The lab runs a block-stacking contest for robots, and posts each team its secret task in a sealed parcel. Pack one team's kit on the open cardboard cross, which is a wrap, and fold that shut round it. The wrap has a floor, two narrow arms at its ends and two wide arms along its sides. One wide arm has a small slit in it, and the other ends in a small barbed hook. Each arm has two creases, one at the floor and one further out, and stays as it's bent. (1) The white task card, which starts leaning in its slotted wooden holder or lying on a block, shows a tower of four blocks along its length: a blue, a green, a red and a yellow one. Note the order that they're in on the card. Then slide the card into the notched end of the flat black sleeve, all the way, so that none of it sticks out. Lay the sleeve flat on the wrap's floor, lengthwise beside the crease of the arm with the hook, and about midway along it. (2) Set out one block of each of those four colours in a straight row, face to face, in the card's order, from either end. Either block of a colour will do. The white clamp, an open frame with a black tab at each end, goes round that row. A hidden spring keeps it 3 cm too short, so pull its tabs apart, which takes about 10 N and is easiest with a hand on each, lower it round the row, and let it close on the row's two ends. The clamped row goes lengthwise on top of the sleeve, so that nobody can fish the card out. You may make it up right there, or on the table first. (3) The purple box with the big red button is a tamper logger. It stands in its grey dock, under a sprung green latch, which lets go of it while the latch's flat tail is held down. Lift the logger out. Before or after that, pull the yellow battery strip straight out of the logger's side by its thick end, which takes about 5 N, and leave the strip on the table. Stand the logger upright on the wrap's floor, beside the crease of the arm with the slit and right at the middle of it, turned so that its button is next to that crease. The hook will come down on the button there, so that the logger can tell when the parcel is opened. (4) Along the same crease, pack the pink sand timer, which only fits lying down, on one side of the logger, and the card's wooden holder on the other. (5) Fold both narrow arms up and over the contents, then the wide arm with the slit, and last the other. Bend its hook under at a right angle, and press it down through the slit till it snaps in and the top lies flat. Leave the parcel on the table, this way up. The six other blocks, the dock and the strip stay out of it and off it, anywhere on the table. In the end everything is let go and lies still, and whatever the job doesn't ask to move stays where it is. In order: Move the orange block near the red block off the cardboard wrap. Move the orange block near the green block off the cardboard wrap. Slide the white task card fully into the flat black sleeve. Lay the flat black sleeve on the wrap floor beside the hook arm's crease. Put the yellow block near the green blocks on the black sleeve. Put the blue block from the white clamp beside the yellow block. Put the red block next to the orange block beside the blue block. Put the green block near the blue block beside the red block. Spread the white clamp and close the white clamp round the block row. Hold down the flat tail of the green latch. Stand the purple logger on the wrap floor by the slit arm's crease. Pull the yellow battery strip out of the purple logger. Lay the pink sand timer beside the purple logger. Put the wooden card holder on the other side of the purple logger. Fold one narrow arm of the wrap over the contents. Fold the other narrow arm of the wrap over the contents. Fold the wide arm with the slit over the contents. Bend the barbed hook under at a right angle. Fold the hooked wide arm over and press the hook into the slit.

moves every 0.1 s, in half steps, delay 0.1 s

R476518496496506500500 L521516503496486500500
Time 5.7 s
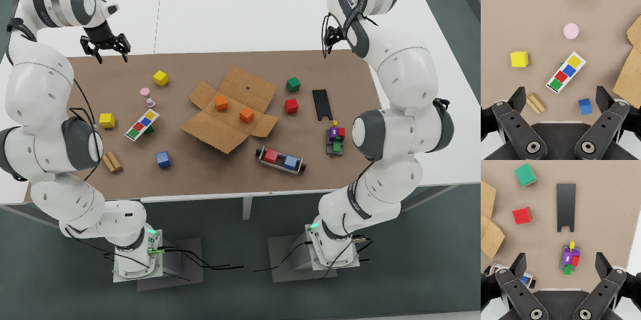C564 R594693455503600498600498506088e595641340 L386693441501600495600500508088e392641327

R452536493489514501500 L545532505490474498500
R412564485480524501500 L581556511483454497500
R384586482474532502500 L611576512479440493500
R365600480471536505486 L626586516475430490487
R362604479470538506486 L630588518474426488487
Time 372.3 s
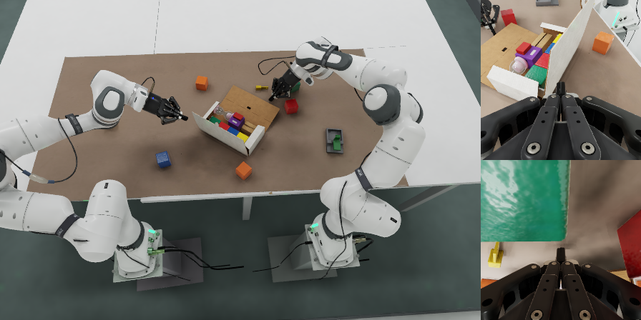C564 R537774464440574470545500410000e619677382 L446741413583555488485501401001e323684327

L542534593
L569542602
L590544605
L602544601
L604544598
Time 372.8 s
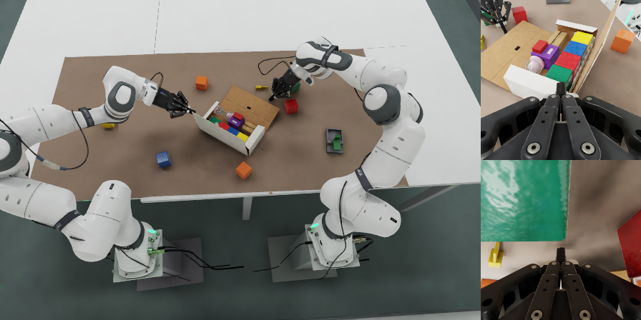C564 R537774464440574470545500410000e619677382 L454747426583554489486501401001e328686341

L585542576
L563540556
L542536531
L529532513
L521532503
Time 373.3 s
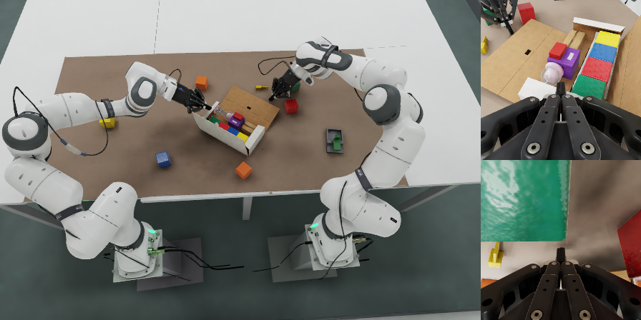C564 R537774464440574470545500410000e619677382 L468754435582555488484502401001e338688357

L520534499
L520528499
L519522497
L517518498
L517516498
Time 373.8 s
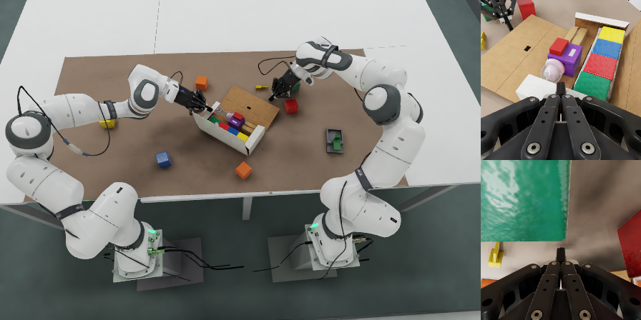C564 R537774464440574470545500410000e619677382 L469757436582555488485501401001e339689358

L517516498
L517516498
L515514499
L511508499
L505502502
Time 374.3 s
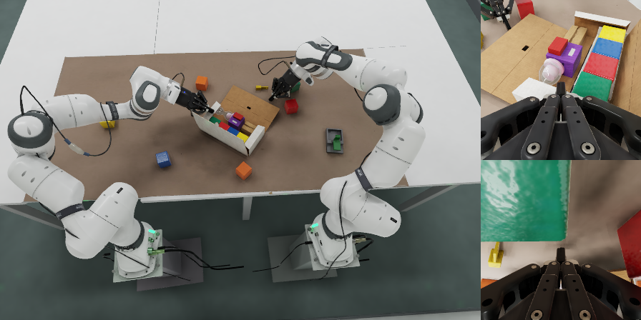C564 R537774464440574470545500410000e619677382 L471759435583555488485501401001e339691359

L498500505
L495500507
L493500508
L493500508
L494500505
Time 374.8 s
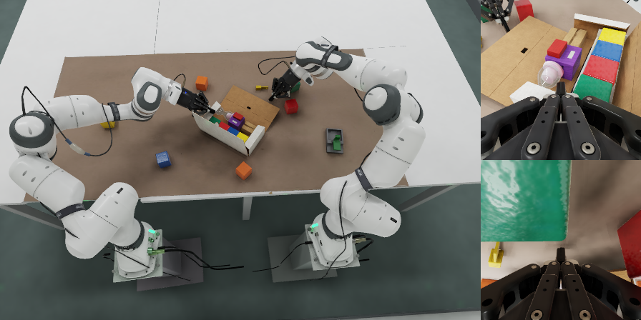C564 R537774464440574470545500410000e619677382 L472759435583554487485501401001e339692360

L495498503
hold
hold
hold
L500498496
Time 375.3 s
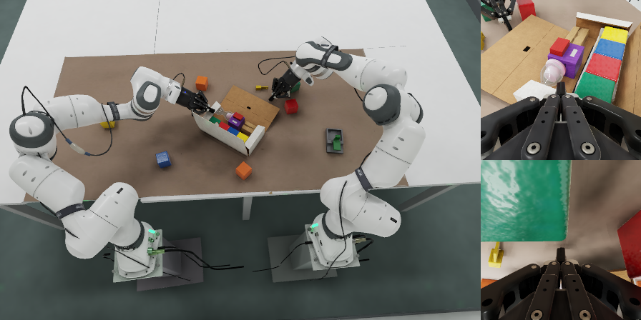C564 R537774464440574470545500410000e619677382 L471759436583554488485501401001e339692360

hold
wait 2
L487474500
L474450502
L445418510
L415398513
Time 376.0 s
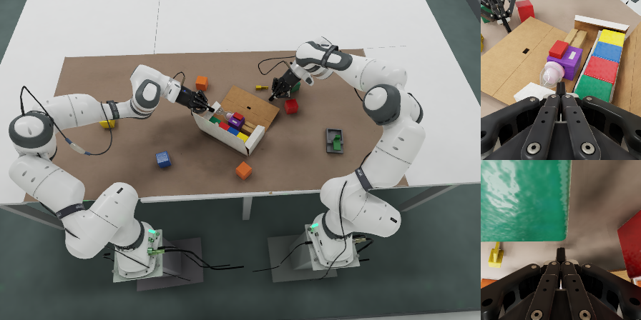C564 R537774464440574470545500410000e619677382 L471756436583554486484500401001e339692359

L377396523
L351402529
L347420507
L352434482
L400456429
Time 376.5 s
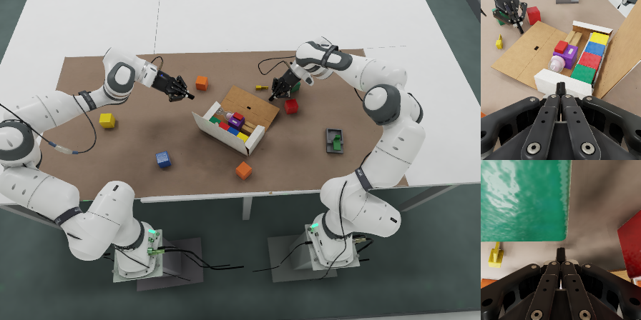C564 R537774464440574470545500410000e619677382 L448740440581556487484500401001e331687347

L443472385501500493500
L515486350503500492500
L568494330503500492500
L575514369503498492500
L560532410501496493500
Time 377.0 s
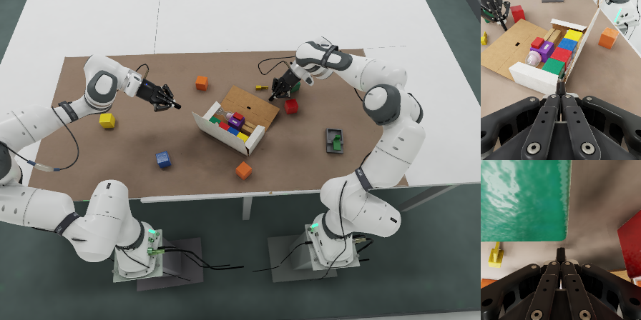C564 R537774464440574470545500410000e619677382 L441736422581557486483499401001e324685331

L533528454501494493500
L513516485501494493500
L503504496504494494500
L500496500504494494500
L502494499504494494500
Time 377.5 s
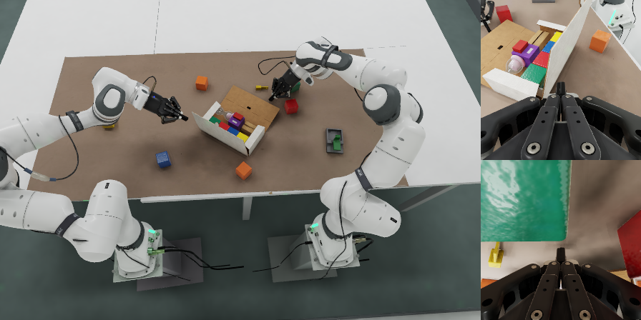C564 R537774464440574470545500410000e619677382 L446741413581556485483498402001e323685328

L502494499504494494500
L501496497504496494500
L502496495
L500496496
L501496497
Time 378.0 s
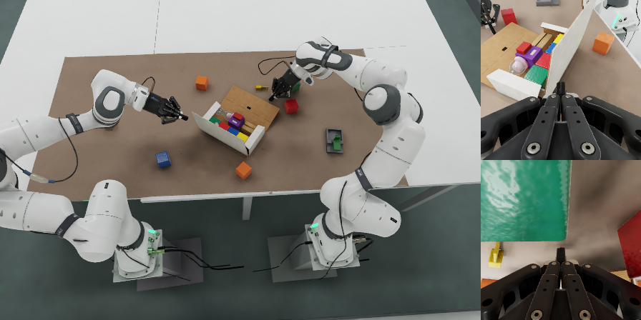C564 R537774464440574470545500410000e619677382 L446740413583555487485499401001e322685326

hold
hold
hold
hold
hold
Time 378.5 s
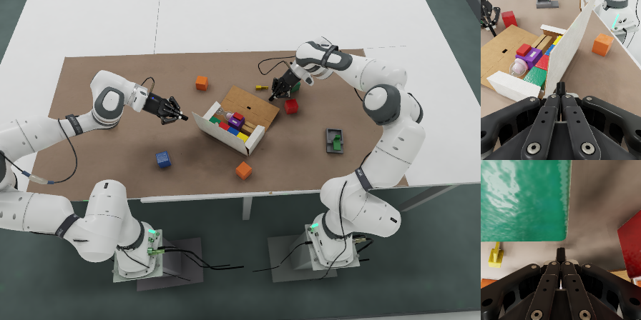C564 R537774464440574470545500410000e619677382 L447740413583554488485500401001e323684326

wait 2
R493500486 L537502497
R486498471 L570500492
R469482460 L588494521
R457464450 L595490551
R463436443 L566492552
R472412440 L537496548
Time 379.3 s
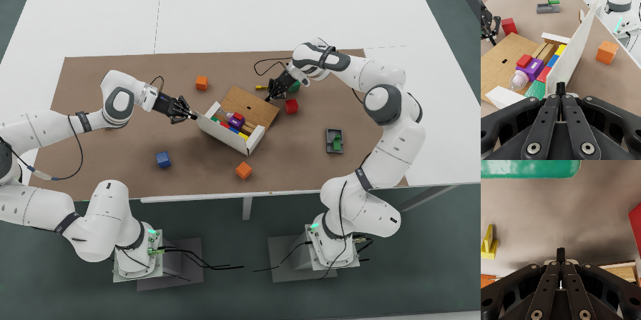C564 R531772461439573470545501411000e619676381 L457739414584554488484502401001e325683332

R479402430 L513498536495498503500
R480402419498504496500 L499500525495496503500
R475414405497504495500 L495500518494496501500
R471428396497502495500 L495502513494496501500
R465448390496504493500 L498502510
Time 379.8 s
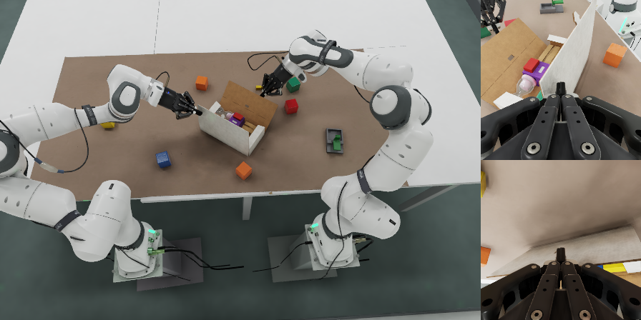C564 R523755452439573470546502411000e617665373 L461738418583555488485502401001e329682338

R462464387497504495500 L501502506
R459484386497504495500 L504500503
R459498386499506494500 L504500500
R467510398499506494500 L504500498
R476518411499506494500 L503500496
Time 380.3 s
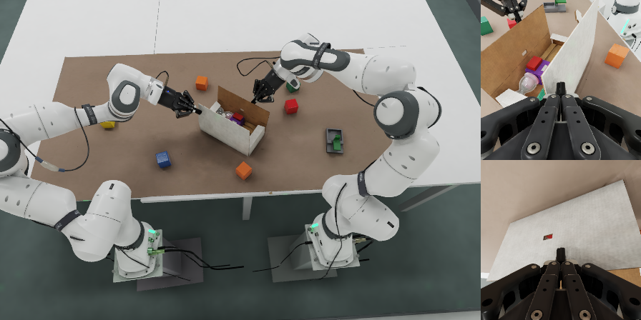C564 R511746435438573469546501411000e613655363 L460738420583555488486500401001e329682339

R482526424501504493500
R484532432499504494500
R484540436
R484546441
R490558449
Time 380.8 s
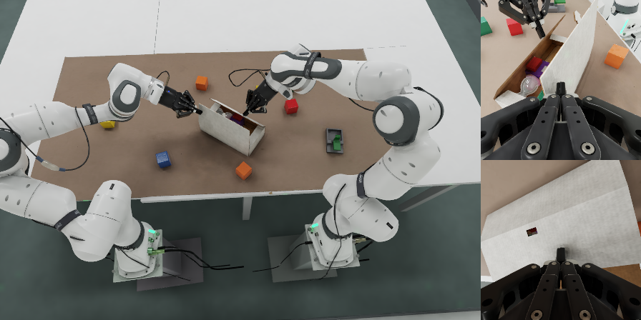C564 R505749424440574469545500411000e610650357 L461738419583555488485500401001e329682339

R494566456
R499554467
R503540474
R505528484
R507520487
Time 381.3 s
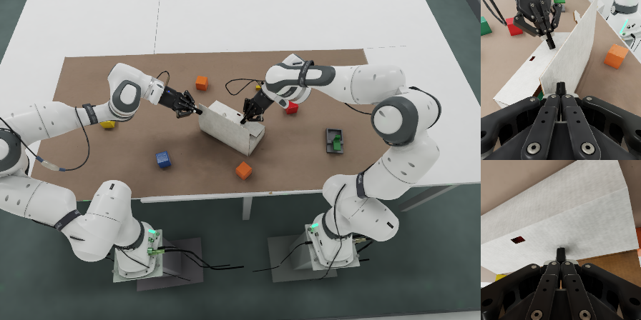C564 R502755419441575470545500411000e608650358 L461738419583555487485500401001e329682339

R508520489
R508518489
R506518490
R505512493
R504508496
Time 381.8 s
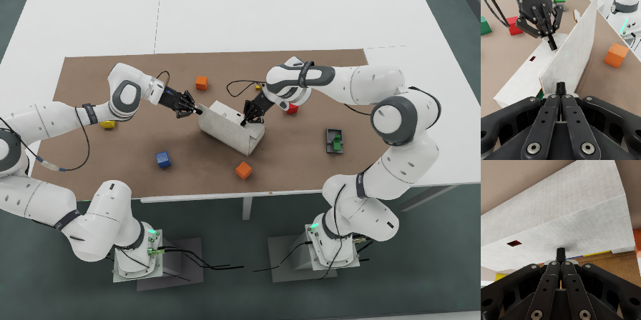C564 R503757418439573470544500410000e608650358 L461739419583555488485500401001e329682339

R505502497
R504500500
R505498502
R504498503
R504498503
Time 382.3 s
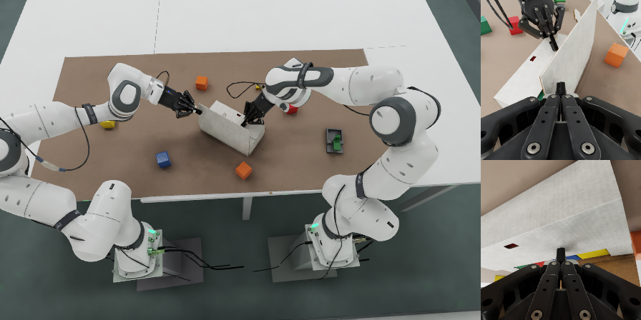C564 R503758417440574470544500410000e607650357 L460739419583555488485500401001e329682339

hold
hold
hold
hold
hold
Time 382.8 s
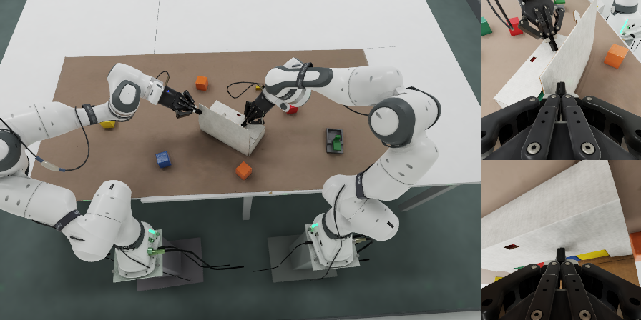C564 R503758417441575471544500410000e607649356 L461738419583554487485500401001e329682339

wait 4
R497500499
R497504499
R496504496
R495506494
R493506490
R490506489
R490506489
R490506489
R490506489
R490506489
R491504491
R492504493
R494504496
R496504497
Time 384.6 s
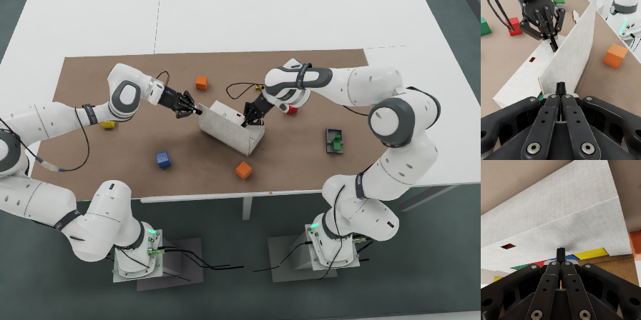C564 R503758416441575470544499410000e606649356 L461738419583554487485500401001e329682339

R497504499
hold
hold
hold
hold
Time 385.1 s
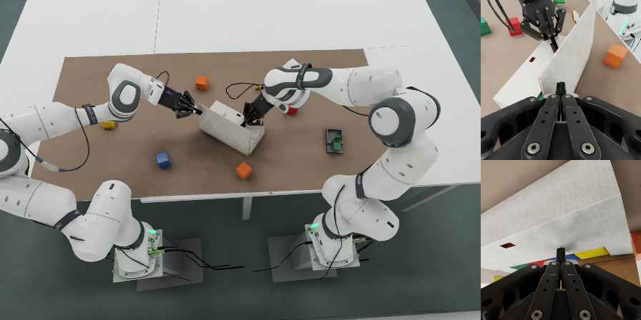C564 R502758416440574470544499410000e607649356 L461738419583554487485500401001e329682339

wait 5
R508478503
R517452507
R531412513
R546378522503498496500
R539346521508492489500
R523330515513488480500
R501328502514484471500
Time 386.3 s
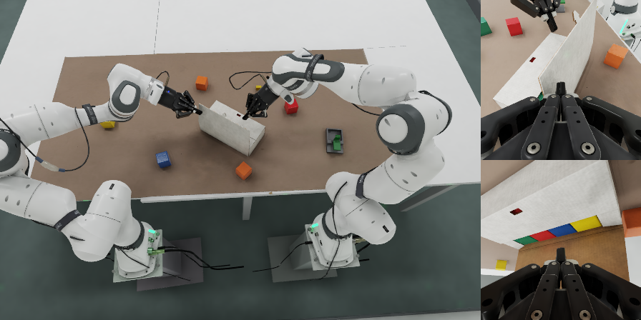C564 R505740417437571469546502411000e608646349 L461738419583554488485500401001e329682339

R486336494514482464500
R474368488519476457500
R470390488523472453500
R458432487533464446500
R445464485541458439500
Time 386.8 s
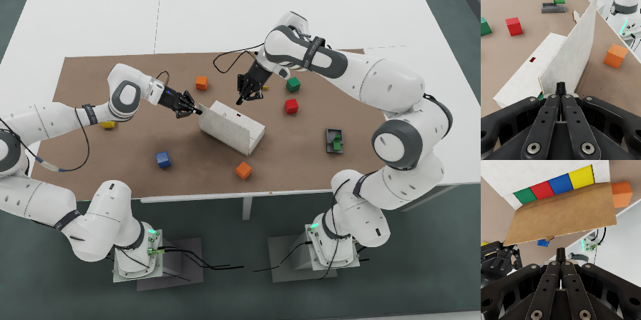C564 R497711412451580466561504420000e600641338 L461738419583554488485500401001e329682339

R432518485553452436500
R425558488564448435500
R451580509555460444500
R483584529545472455500
R512552546530486470500
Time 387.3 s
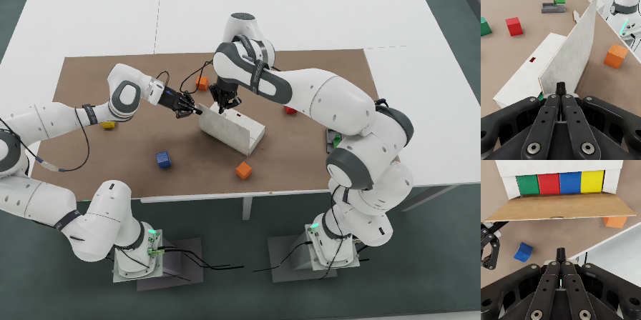C564 R482716404482596480582503442000e574642328 L461738419583554488485500401001e329682339

R527518545517494480500
R529494537510498488500
R526482530507500492500
R522482522507500492500
R518482518506500490500
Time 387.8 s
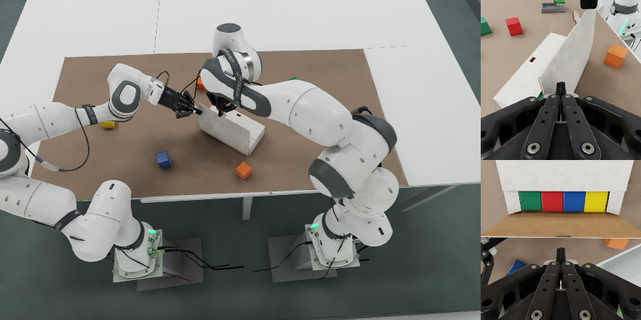C564 R482723407489599487584502446000e565645325 L461738419583554488485500401001e329682339

R513484513505500493500
R510488506502502495500
R508494503
R506500499
hold
